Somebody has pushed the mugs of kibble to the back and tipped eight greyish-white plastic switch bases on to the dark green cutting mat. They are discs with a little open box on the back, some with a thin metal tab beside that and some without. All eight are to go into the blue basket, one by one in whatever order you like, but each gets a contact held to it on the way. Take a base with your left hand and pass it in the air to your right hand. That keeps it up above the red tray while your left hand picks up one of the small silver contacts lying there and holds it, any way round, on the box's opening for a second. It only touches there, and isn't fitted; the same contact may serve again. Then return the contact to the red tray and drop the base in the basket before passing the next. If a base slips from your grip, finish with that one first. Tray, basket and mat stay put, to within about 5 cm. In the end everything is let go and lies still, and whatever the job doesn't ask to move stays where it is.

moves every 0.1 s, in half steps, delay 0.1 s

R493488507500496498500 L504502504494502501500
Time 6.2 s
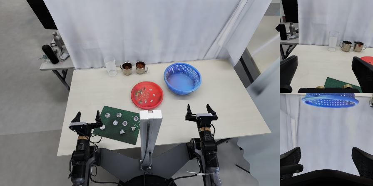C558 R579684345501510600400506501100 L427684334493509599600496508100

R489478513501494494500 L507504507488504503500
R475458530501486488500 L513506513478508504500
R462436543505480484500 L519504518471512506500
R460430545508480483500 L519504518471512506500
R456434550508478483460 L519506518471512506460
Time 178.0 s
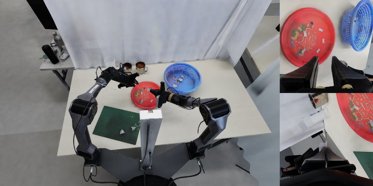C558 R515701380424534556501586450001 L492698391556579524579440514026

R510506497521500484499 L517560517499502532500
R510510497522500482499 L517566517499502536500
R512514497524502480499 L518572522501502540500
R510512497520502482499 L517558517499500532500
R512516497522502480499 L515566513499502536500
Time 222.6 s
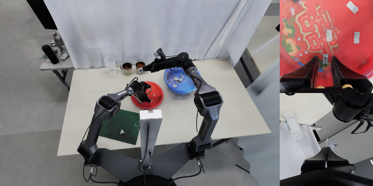C558 R502663394411544512467455417001 L501738384512598517581500441025

L498520498
L498518498
L498518498
L498518498
L496516496
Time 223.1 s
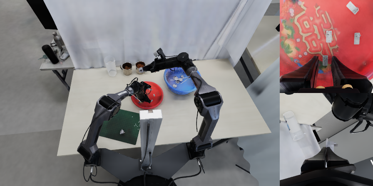C558 R502664394411544512467455417001 L502739384512598517581500441025

L496512496
L498506498500500502475
L500502500500500500475
L485480483500500500489
L473462464500500500493
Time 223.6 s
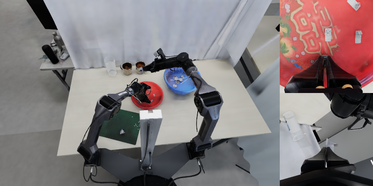C558 R502664394411544512467455417001 L501741383512598516580500441007

L475460464500500500493
R504512498 L478442470508502499493
R508524497 L478430470514504499493
R508530495 L477426468516506499493
R515546493 L480418474524508500493
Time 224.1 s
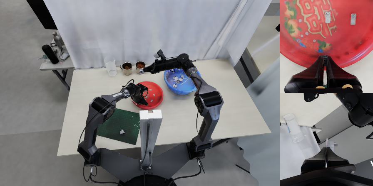C558 R503667393411545511467455417001 L495731375512597519580501440007

R519560492 L488412479528512500493
R521564492 L491414483530512501493
R518556496 L495410488534514501493
R514544497 L497408490538514499493
R508526499 L499426494532512499493
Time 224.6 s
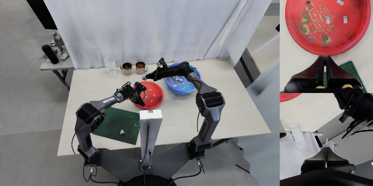C558 R507680391412545511466455417001 L492714371514592536574514435007

R504512500 L506428504534514499493
L511428511538516499493
R499498506 L519422518544518500493
R497496506 L522420520546518500493
R498496504 L524420522548518498493
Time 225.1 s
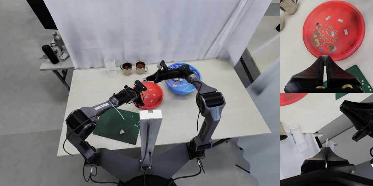C558 R508682390411545512467455417001 L494701374519580556567531433007

R498496504 L524420522548518498493
L524420522546520498493
L522424520544518498493
L519440514532514499493
L515450511528512498493
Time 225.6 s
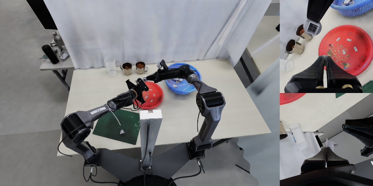C558 R508681391411544512466455417001 L498688379527561574559551437007

L515454509524510498493
L513456507522510498493
L514460505520508498493
L512464503518508498493
L508472501512504497493
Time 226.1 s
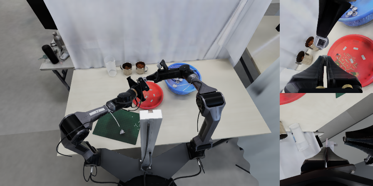C558 R508681391411544512466455417001 L499683381532551580556558441007

L508474501512504497493
L508472501512504497493
L508470501514506497493
L508472501512506499493
L506478499508504499493
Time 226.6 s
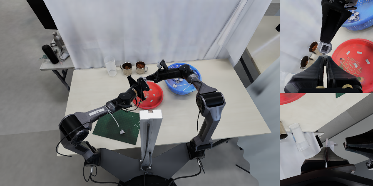C558 R508681391411544512466455417001 L501680382535545582554562443007

L502482498
L502484498
L500484498
L500488498
L502492498
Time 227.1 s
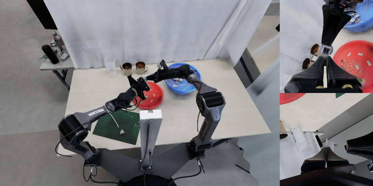C558 R508681391411544512466455417001 L501678382535544583554563444007

L502496500
hold
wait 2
L509502511504502500493
L516506519504506500493
L522510524506506501493
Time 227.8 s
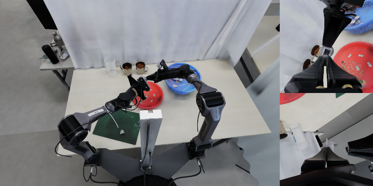C558 R508681391411544512466455417001 L502678382537542583553564444007

L516510519504506500493
L510510521500502498493
L506508521498500496493
L508510523497498494493
L506508521498498496493
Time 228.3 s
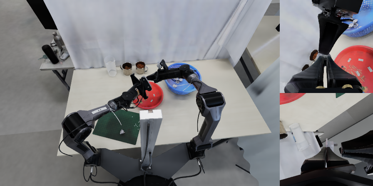C558 R508681391411544512466455417001 L506679385540541582552563443007

L506508521496496496493
L504508520496496496493
L502508518496496496493
L499510514
L497508510
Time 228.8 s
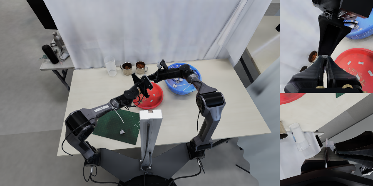C558 R508681391411544512466455417001 L507680387540541582554561443007

L497506510
L497504510
L497504510
L497504506
L498502504
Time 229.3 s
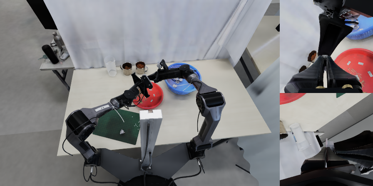C558 R508681391411544513466455417001 L507681388540541582555561442007

L498502504
L498502504
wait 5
L491496487
L484490475
R518508504501502494499 L484508473490496501493
R535518513499506488499 L486524477482492500493
R558530523498512478499 L491542485474488502493
R576538529496514472499 L495552490470488501493
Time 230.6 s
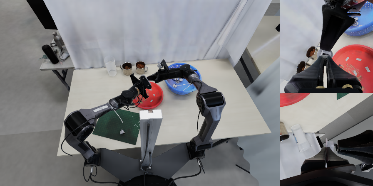C558 R511683392413548513463455418001 L504684386536548580557557440007

R584540531497516470499 L501556492470488501493
R587538534499516470499 L505556492470488499493
R587538536499518468499 L503556494470488499493
R589538536499518468499 L502554496470488499493
R564528529500514476499 L504536494478494500493
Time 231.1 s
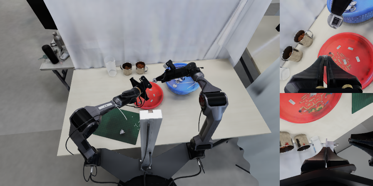C558 R527691396425564517449461424001 L503696385528565571563544436007

R566530530500514478499 L504536494478494500493
R571536534500514474499 L504540496476492500493
R585542537499518470499 L504548496472490500493
R564534529500514478499 L503534494480492500493
R566534530500514478499 L503536494480492500493
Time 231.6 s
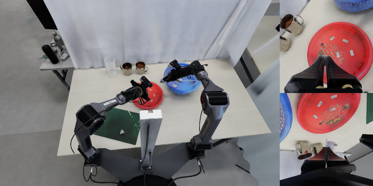C558 R540696399437575520438467429001 L503705385523576560568532434007

R571536534500514474499 L504538496478492500493
R587540540499518470499 L504548496472490500493
R568530532500514476499 L504534494480494500493
R570530532500514476499 L504536494478494500493
R574534532500514474499 L504538496476492500493
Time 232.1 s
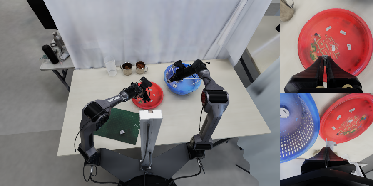C558 R551702403450584521430475433001 L502714385518585550572523435007

R587540538501516470499 L504546496472490500493
R568530530502514478499 L505534492480494498493
R568532532502514478499 L505536492480494498493
R571534534502514476499 L506540495478492500493
R585542537501516470499 L506550497472490500493
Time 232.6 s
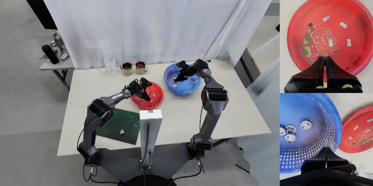C558 R564708407464591522422484439001 L502723386515592537577513437007

R568532530502512476499 L504536494480494500493
R562538527502512478499 L505538492480494498493
R556542529504510482499 L506538495482496498493
R556546529504512482499 L506540497482496498493
R552544526504510482499 L506538495484496499493
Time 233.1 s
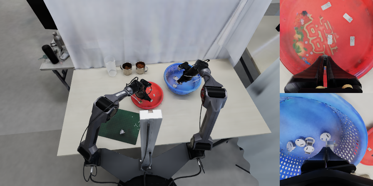C558 R574716410477595521417492444001 L502733386512597523581504441007

R542530524505508486499 L507526493488498499493
R532526521505506488499 L506516495492500499493
R526522520507504491499 L508508495
R525522518507504493499 L508506497
R521520518507504493499 L508504495
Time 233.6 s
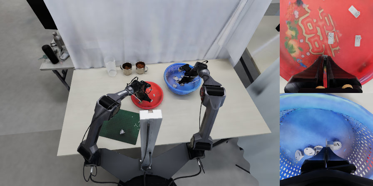C558 R579722412483596521415497447001 L501738385511598518582501443007

R521522514504504494499 L508504495498502498493
R519520512504502494499 L508504497
R517516509503502494499 L508504497
R515510507504502494499 L508506499
R513506507504502494499 L510502499
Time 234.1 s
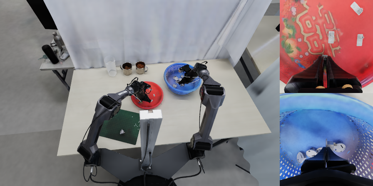C558 R580724413484596521415498447001 L501740385511598516582500443007

R511506509504502496499 L510500499
R511504507 L510496499
R510504505 L510496501
R508504503 L510496499502502498518
R504504500 L510496499502502498518
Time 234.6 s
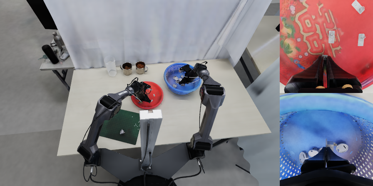C558 R581725414486596523415500448001 L501740385511598516582500443011

R502502500500500500518 L508496499502502498513
R500502500500500500518 L506496501
R500500500500500500513 L504498498
L502498498
L502498498
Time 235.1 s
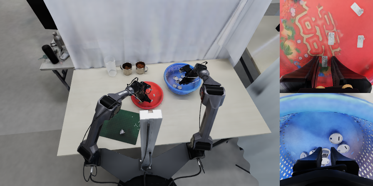C558 R581725414486596523414500448018 L502740385512598517582500443024

L502498496
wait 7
R500472500506500499500 L498482500
R498446498510500499500 L498462498
R488420495520498496500 L491454487500506502500
R477406492527498494500 L486454477500512502500
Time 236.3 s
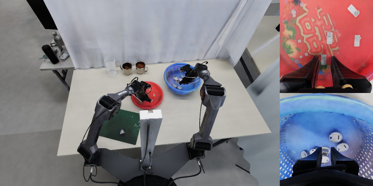C558 R581720413487595527414503448018 L502736384512598517582500442024

R475418492525498494500 L484464475500514504500
R455432486529496494500 L477478458497520506526
R444440479531496495500 L469488445495526508526
R438444477533496495500 L467492443495530508513
R434444476534494497500 L467492441497532506500
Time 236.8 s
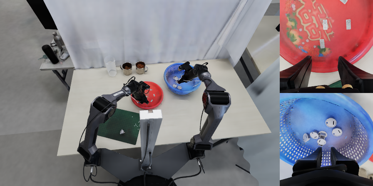C558 R573707409490590543416516448018 L497730376512598514572502431049

R430444476538492499500 L467490441498534504500
R436450476534492499500 L470490449500530504500
R436448476536490501500 L468492447500532504500
R432446476538488505500 L467494443499534506500
R440452479534490505500 L470496449500530504500
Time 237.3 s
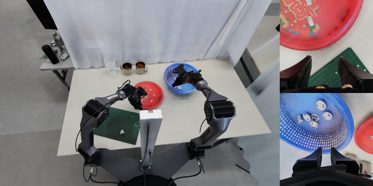C558 R561699403487578561419528448018 L490728364511599510555502416049

R438450479534488507500 L470498447500532504500
R434448474535486511500 L467498443500534504500
R442452479531488511500 L472500449498530504500
R438450477533486513500 L471500445497532506500
R432446474535484515500 L467502441497534506500
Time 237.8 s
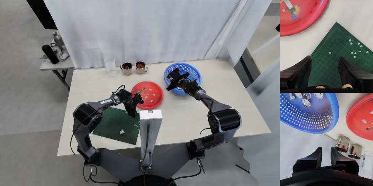C558 R549692398478564574422534448018 L483727353510599507536502407049

R442452477529486513500 L470504447500530504500
R440450475529486516500 L469506445500532504500
R436446472530484521500 L467508441500534504500
R444452477527486518500 L472506449498530504500
R440450475526482520500 L471510445497532506500
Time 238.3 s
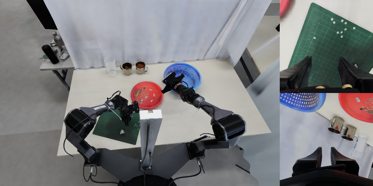C558 R537685392465546581424536446018 L476727341508600503513502401049

R436448471526480522500 L469512443497534506500
R444454473522482520500 L470512449497530506500
R456460478519486516500 L472512453497528506500
R469468485515492511500 L477510462500524504500
R477472488511494509500 L477510464500522504500
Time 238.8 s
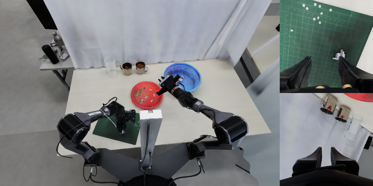C558 R528679388453532582426535443018 L471728330506600500494501400049

R481476490509494509500 L480510470500520504500
R485478493507494507500 L482510476500516504500
R489480493507496507500 L487508485500512504500
R490484495506496504500 L489506489500510502500
R492484495506498503500 L489506489500510502500
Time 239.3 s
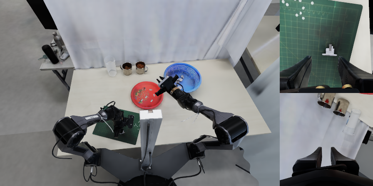C558 R526678387450529582426535443018 L468730325506600499485500401049

R492486497 L487506487500512504500
R494486497 L487508485500510504500
R496488498 L487508485500510504500
R498492500 L491506491500508504500
R500494500 L494504497500506502500
